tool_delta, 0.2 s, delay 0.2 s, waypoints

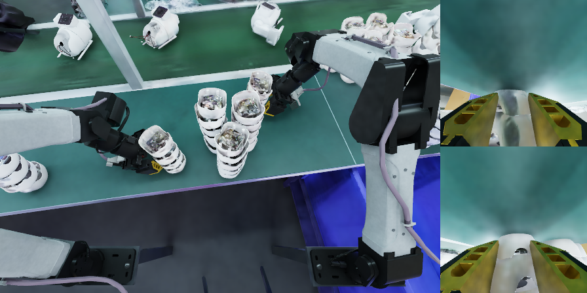R 139 521 405, -55 83 -9, 16 0 -99, 45. L -183 527 216, 55 84 3, -1 -2 100, 45. Camera 549, -1 90 43, 100 1 0

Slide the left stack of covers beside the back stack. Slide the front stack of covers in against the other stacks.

R470504524494497491499 L469502519500499494499
